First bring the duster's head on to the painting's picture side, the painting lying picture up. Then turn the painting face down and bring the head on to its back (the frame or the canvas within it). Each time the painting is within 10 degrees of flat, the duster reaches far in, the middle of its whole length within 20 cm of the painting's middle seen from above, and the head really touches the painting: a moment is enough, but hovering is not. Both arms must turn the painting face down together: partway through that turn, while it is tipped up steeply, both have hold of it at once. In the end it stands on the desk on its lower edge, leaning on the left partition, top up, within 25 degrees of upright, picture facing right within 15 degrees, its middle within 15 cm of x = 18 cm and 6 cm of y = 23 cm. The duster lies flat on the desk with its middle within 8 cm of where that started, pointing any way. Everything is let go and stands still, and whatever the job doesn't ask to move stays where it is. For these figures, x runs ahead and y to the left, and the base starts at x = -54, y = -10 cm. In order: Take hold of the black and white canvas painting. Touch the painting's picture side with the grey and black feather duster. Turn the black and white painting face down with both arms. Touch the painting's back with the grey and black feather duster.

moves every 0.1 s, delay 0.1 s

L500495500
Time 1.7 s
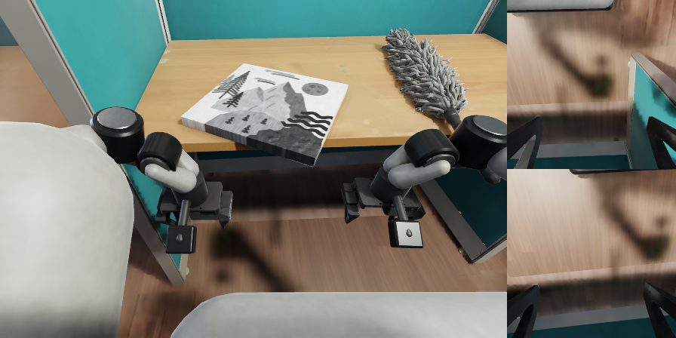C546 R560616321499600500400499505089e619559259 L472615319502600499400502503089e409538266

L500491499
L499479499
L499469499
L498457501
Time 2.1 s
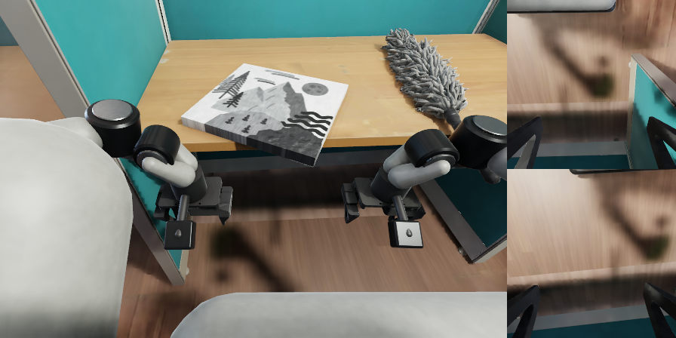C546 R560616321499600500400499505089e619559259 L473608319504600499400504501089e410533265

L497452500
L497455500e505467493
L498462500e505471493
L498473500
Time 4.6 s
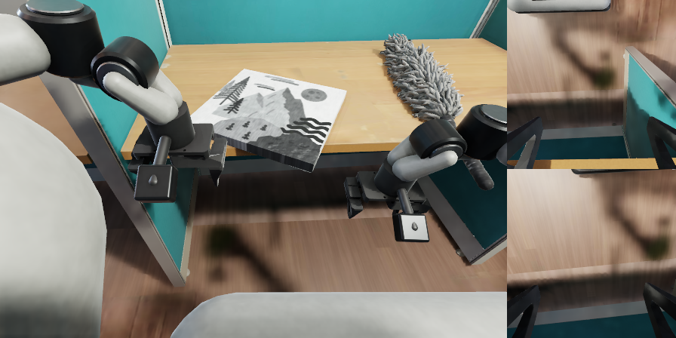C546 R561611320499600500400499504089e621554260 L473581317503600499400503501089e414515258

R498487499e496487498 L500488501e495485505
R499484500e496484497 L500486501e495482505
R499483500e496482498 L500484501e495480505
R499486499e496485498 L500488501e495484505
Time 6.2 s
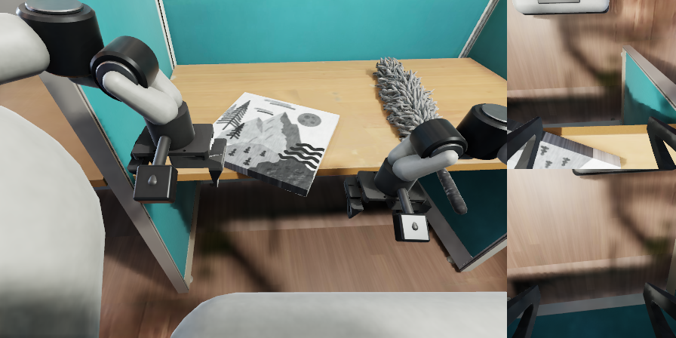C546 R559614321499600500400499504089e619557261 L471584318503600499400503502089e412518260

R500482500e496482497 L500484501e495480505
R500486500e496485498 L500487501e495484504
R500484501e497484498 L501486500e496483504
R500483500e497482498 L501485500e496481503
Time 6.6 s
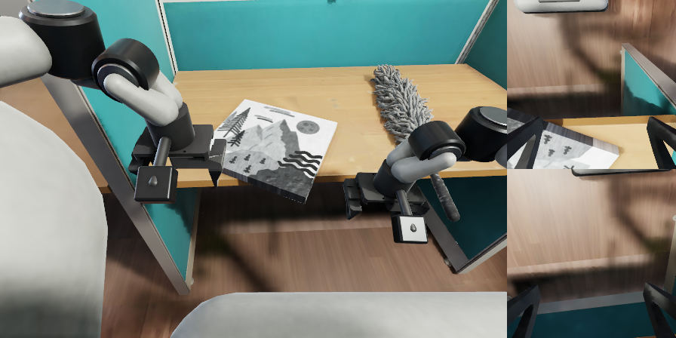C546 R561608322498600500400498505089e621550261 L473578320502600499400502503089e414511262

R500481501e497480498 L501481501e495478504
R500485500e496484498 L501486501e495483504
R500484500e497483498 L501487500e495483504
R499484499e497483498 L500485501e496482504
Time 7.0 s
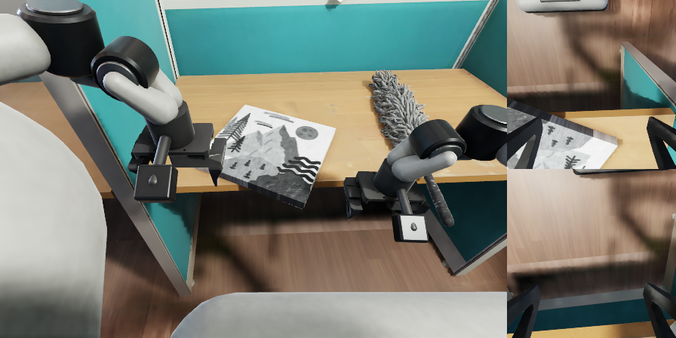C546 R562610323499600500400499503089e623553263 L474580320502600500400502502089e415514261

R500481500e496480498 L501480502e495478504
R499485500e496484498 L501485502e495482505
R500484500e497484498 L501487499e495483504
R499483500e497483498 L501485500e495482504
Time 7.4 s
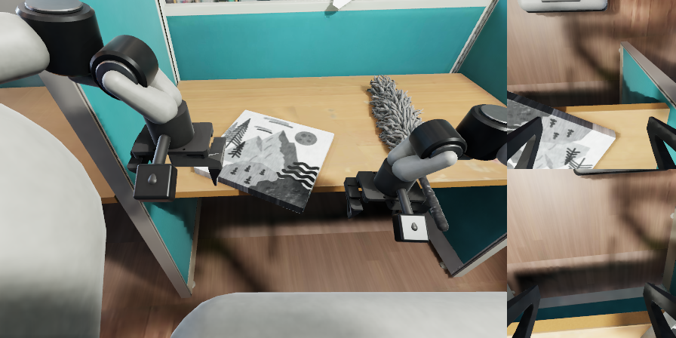C546 R562608320499600500400499504089e623551260 L474578317502600499400502501089e416512258

R499488500e496487498 L501488501e495485504
R500485500e496484498 L500486502e495482505
R500483500e496482497 L500484501e495480505
R500486500e496485498 L500488501e495484504
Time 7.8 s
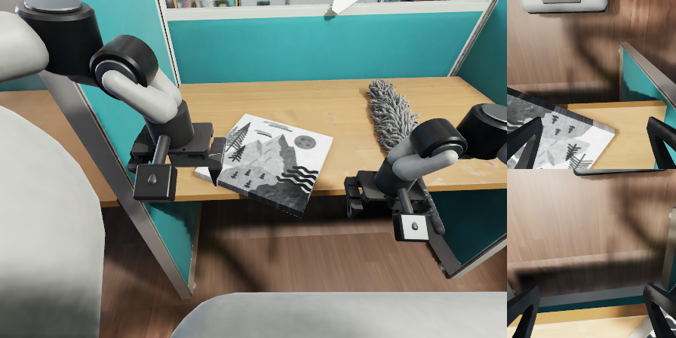C545 R562607321499600500400499503089e622550261 L474577318502600499400502501089e415511259

R499484500e497484498 L501486500e496483504
R500489500e497488498 L501491500e496488503
R500494500e497493498 L501494501e495492504
R499497500e496496498 L501498501e494495505
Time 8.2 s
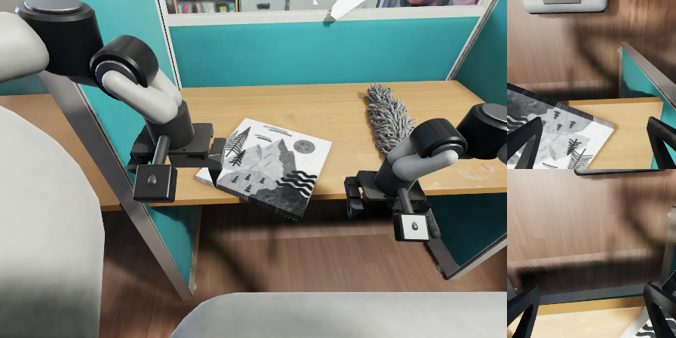C546 R560610321499600500400499504089e620553261 L472580318502600499400502501089e413514259

R498498499e496497497 Le494495505
R499498500e496497497 Le494495505
R499497499e497497498 Le495495504
R500498499
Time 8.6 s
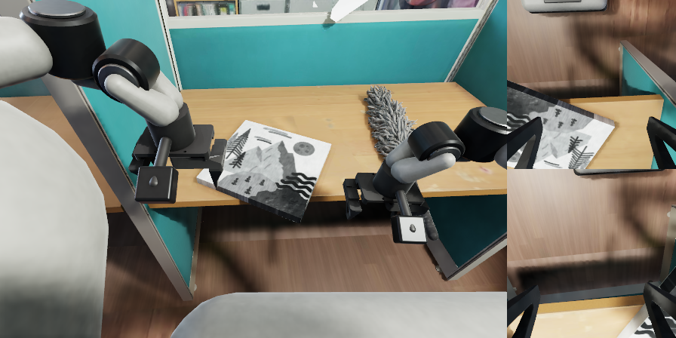C546 R565609324499600500400499504089e625553264 L477579322502600500400502502089e418514263

hold
hold
hold
hold
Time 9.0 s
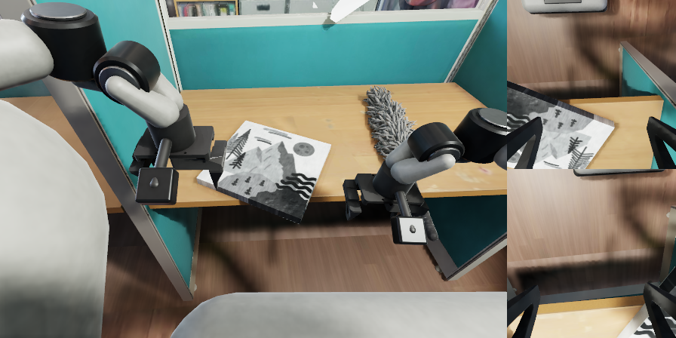C546 R565610324499600500400499504089e625553264 L477580322502600500400502502089e418514263

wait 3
B501495498
B501490497
B502485497
B502482497
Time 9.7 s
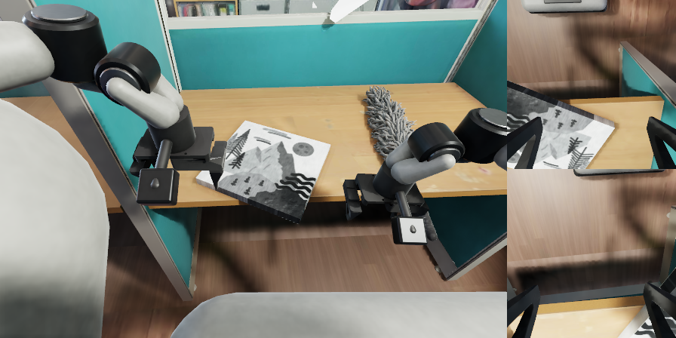C546 R566610324499600500400499504089e627553264 L478580322502600500400502502089e419514264

B503481497
B503481496
B503482496
B503482496
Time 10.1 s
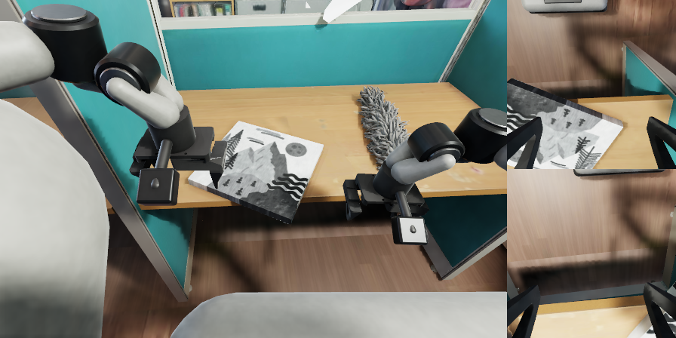C546 R562613323499600500400499503089e623556263 L475583320502600500400502501089e416517261

B503482496
B503481497
B503481497
B503481496
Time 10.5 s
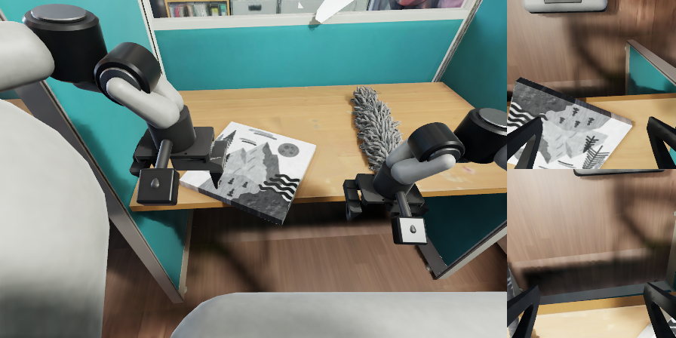C546 R560612321499600500400499504089e620555260 L473582319502600500400502502089e413516261

B503481496
B504482496
B504482496
B504482496
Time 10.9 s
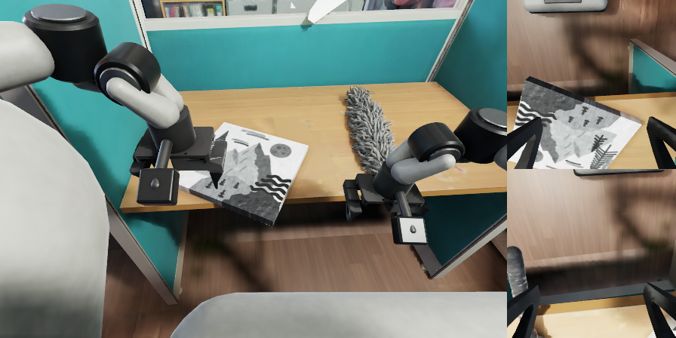C546 R561613322499600500400499504089e621556262 L473583320502600500400502502089e414517262

B503481497
B502486498
B502491498
hold
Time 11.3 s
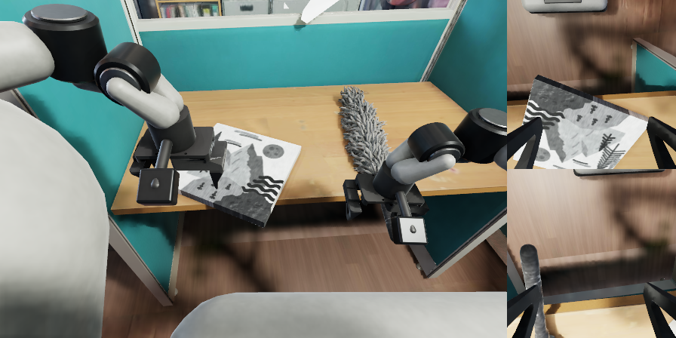C546 R560613322499600500400499503089e620557262 L472584320502600500400502501089e413518261

hold
hold
hold
R492500501501500500460 L499502506501499500460
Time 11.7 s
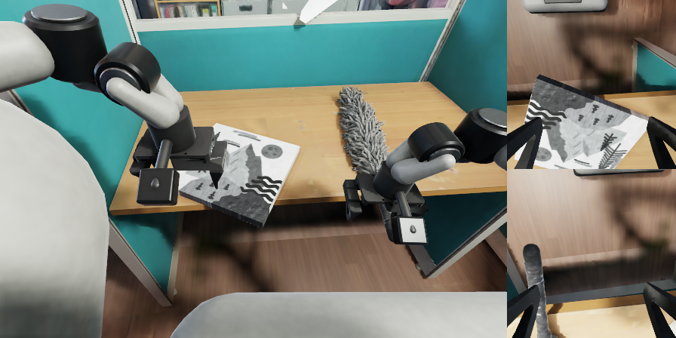C547 R561612322499600500400499503089e621557263 L473583320502600500400502501089e414517262

R485500502502501500460 L498504512502499500460
R468501503503502499460e491513512 L498509526504498501460
R455500504505502499460e485519518 L496513538507496501460
R442497507508501500461 L495518548508495501461
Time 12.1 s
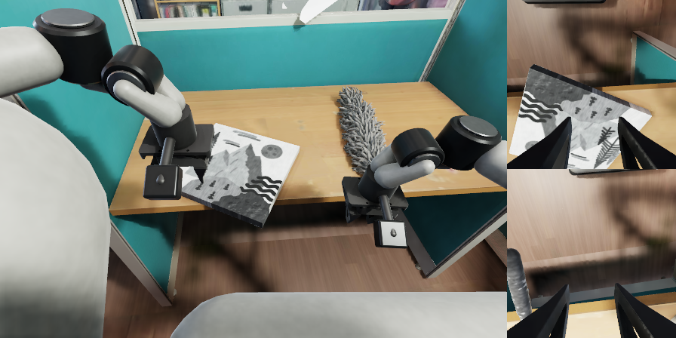C547 R552615322499600501400499505031e618561266 L472586327501600504400501499031e414520265

R437497510509502499478 L495520553509494501477
R431498507508502500500e469508537 L496522556510494501500
R435496511509503500500 L498522555509495501500
R437496515510504499500 L498522556509494501500
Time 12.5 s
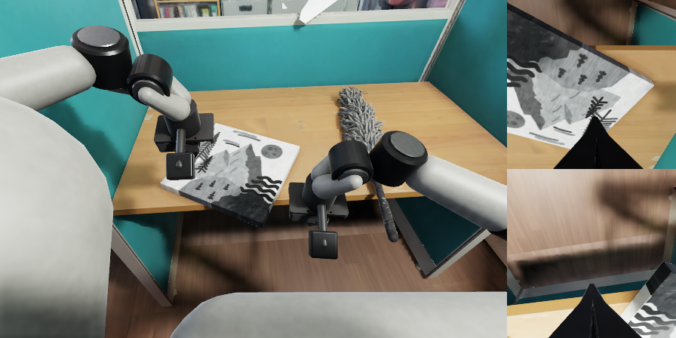C547 R527616323500599511400500507000e607569277 L469594349497598518400499490000e416532275

R434498509508503499500e456497542 L498521556510494501500
R440497509508502499500e457493538 L499522555510495500500
R447495512509502500500 L498522555509495500500
R461497507506502500500 L499522555509495500500
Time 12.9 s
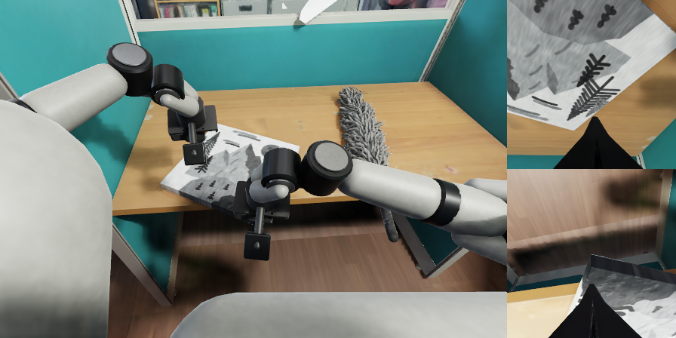C547 R500617328502597524401499512000e590569292 L465604376491594534402498479000e425547286

R475500501e479488517 L501522554509495501500
R491499503e492479514 L502520547508496501500
R499497505 L503517541507497500500
R501498502 L503510528504498500500
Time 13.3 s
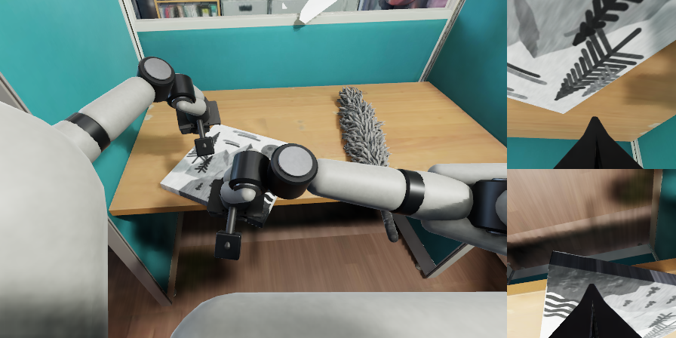C547 R493617328502597526401499513000e583566297 L463611394487589544404499473000e434555294

Re500481507 L503505518502499500500
R501501499e500481506 L503500509
R503498503 L503494505
R502499502 L500495502
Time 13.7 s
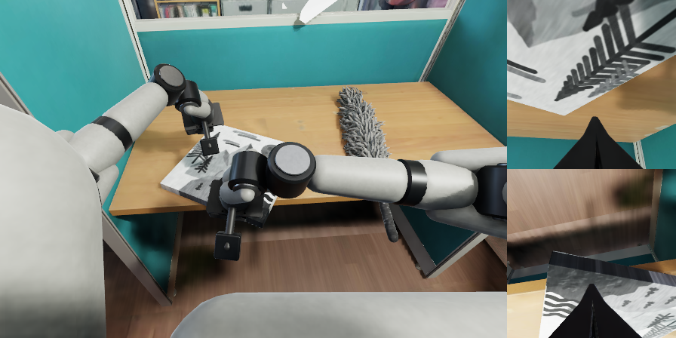C547 R493617328502597526401499512000e583562299 L463615400486588546404500471000e440558298

R502500501 L499495502
R502500501 L500495502
L500495502
L500495502
L500495502
L499495501
L499495501
L500496501
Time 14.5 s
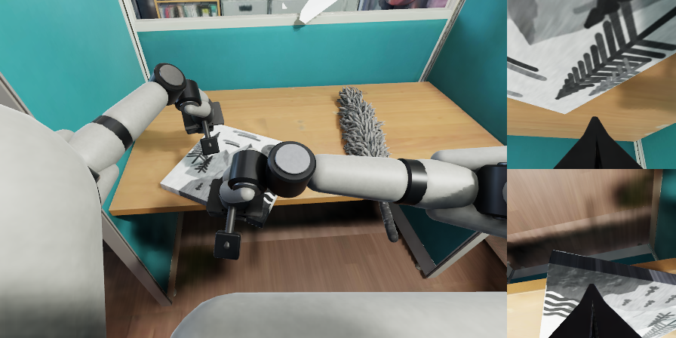C547 R493617328503597525401499513000e583562299 L464615400486588546404500471000e440558298

L500496501
L500496501
L500496501
L499496501
L499496501
L500497501
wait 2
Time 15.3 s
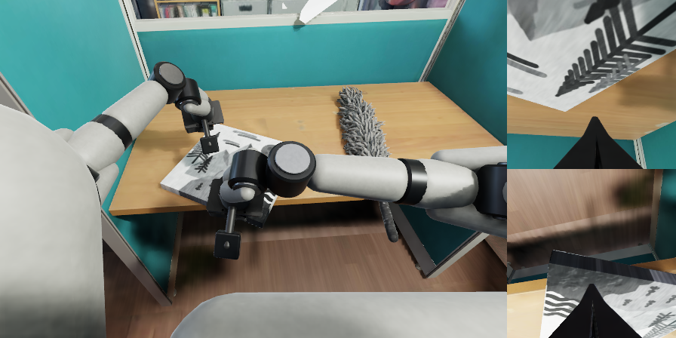C547 R493617328503597525401499513000e583561299 L463614401486588546404500471000e440557298

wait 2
R500503500 L500503501
R500507500 L500507503
R500513501e498488504 L500516505
R500518500e497485505 L501523506
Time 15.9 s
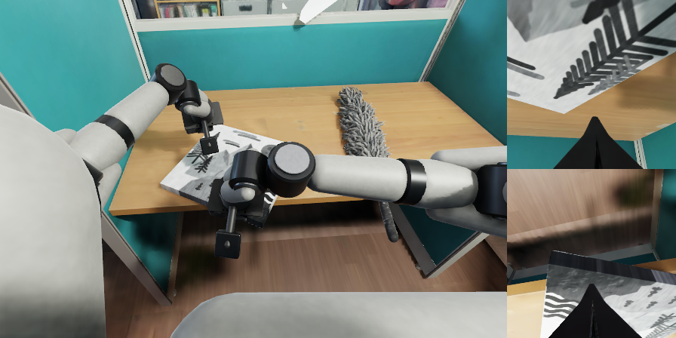C547 R493620328502597525401499514000e583561300 L463617402486587546404500471000e442558299

R501515503 L502524504
R499511502 L503522504
R499513499 L502517503
R499513498e495493503 L502515500
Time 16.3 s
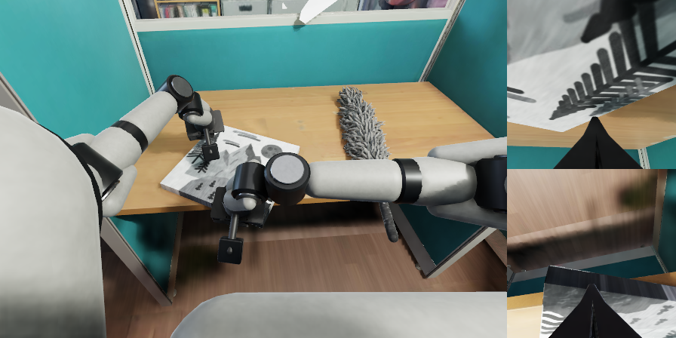C547 R494625329503597525401500514000e582558301 L463624404486588546404499472000e446559301

R499512499501499500500e495490504 L501512498501498499500
R500507501 L500512496
R506503503501497500500 L497511487498497499500
R513503501500495500500 L495510479497496499500
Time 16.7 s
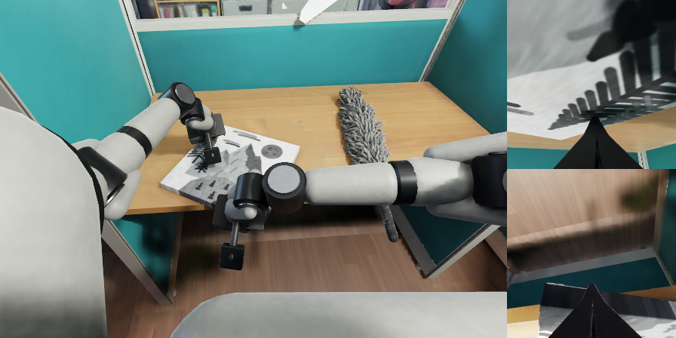C547 R494630329502597526401499513000e581557301 L463627404486587548405501470000e446561300

R524502502500493499500 L490510469496495500500
R531501503500492499500 L487510464495494500500
R531499502500491500500 L486510461495493500500
R533499504500492499500 L487509461495492500500
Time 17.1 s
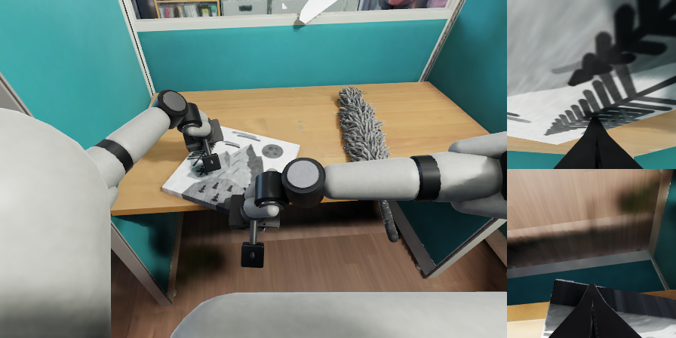C547 R502631331500597526400499503000e587552299 L462627395486588545406503465000e437564293

R532499503500492499500 L488510459495493500500
R530498503500491499500 L490510458495493499500
R529498503500491499500 L491510457494493499500
R528498505501491499500 L491510457494493500500
